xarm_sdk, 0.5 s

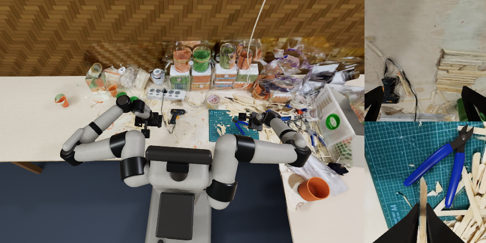R 396 -384 69, 8 18 -98, 99 -14 5, 8. L 315 178 179, 2 -1 -100, -1 100 -1, 89. Camera -199 -22 1207, 47 3 -88, 6 -100 0
right.set_servo_cartesian([395.5, -384.2, 69.2, 176.9, -10.7, 82.3])
right.set_gripper_position(80)
left.set_servo_cartesian([314.5, 177.7, 178.7, -179.4, 1.0, -179.5])
left.set_gripper_position(842)

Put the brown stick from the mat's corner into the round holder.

right.set_servo_cartesian([481.4, -295.9, 132.3, 174.6, -30.8, 71.9])
right.set_gripper_position(29)
left.set_servo_cartesian([313.5, 175.7, 178.7, -179.4, 1.0, -179.5])
